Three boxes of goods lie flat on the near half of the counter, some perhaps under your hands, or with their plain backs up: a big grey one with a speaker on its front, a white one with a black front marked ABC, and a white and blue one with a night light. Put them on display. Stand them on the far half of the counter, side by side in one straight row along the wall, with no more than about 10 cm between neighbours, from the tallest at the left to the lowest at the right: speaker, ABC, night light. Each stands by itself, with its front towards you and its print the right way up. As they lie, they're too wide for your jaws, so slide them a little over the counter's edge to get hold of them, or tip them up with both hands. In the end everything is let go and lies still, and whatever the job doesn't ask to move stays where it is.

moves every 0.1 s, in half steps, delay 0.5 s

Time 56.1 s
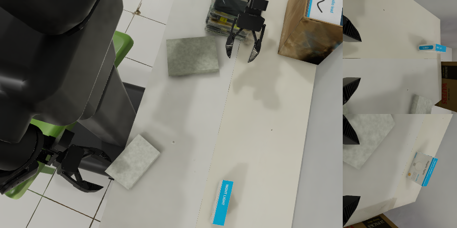C574 R451720261585543468487460410079e366631235 L555713354479558421404504528059e499640434

R480506504477474486500
R480508504477474488500
R482510503477474488500
R484510503477474486500
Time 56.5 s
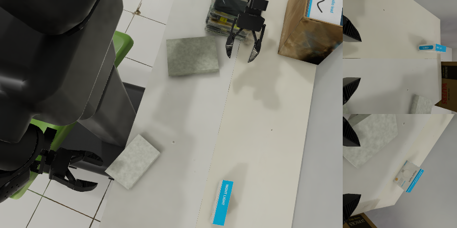C574 R446719262593530480499446416073e368632233 L555713354479558421404504528059e499640434

R486512501477472486500
R488514500477472486495
R490516500477474486495e509520504
R490518502477474486500e507520507
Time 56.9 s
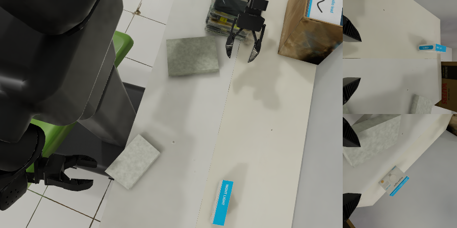C574 R442720263598518494508432427073e370635231 L555713354479558421404504528059e499640434

R491518498475476487500
R497520496475476487500
R498522498477474486500
R498524498477474486500
